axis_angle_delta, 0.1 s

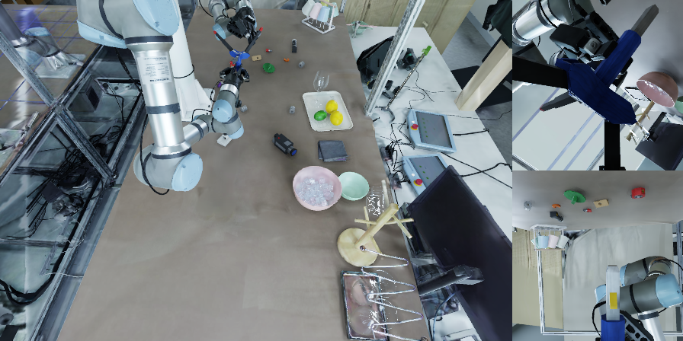R 299 -85 308, 11 99 0, -99 11 5, 20. L 357 -42 403, 23 -95 -21, 72 31 -63, 13. Camera 439 -1150 1009, -3 58 -82, 100 6 0

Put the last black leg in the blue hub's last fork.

right position: 0.0 0.0 0.0; rotation: 0.88 0.13 -0.45 0.1; gripper: 0.0
left position: 1.3 0.6 -1.6; rotation: -0.39 0.92 -0.02 20.0; gripper: 0.0
